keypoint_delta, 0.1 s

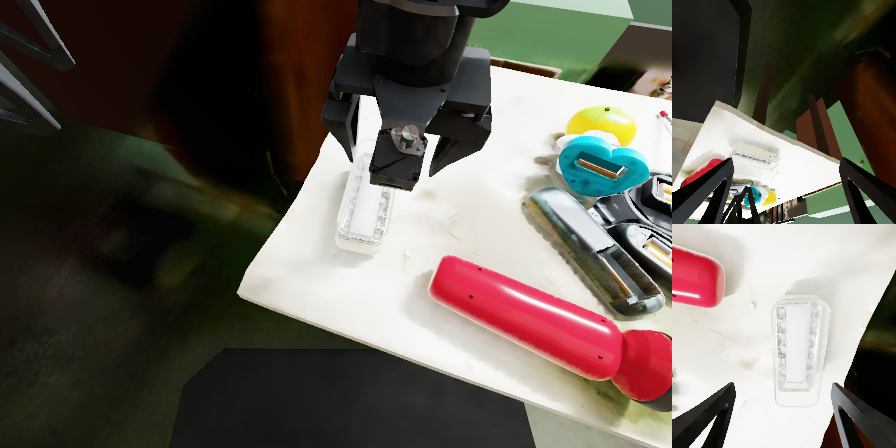R 54 211 200, 0 100 0, -97 0 24, 73. L -234 150 219, 30 95 9, -29 0 96, 84. Base. Camera 326, 0 86 51, 100 0 0

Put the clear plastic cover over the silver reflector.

R514489491502500503493498505 L500500500499500504502500496 B500500499
